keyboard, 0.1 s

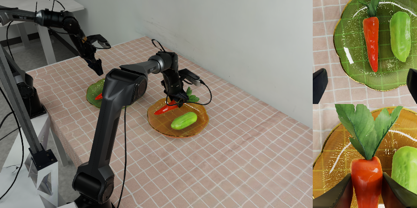R 87 646 833, 21 96 16, 60 1 -80, 34. L -262 567 972, 26 96 12, 52 -4 -85, 101. Camera 723, 0 62 79, 100 0 0

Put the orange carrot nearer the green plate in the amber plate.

R> x34
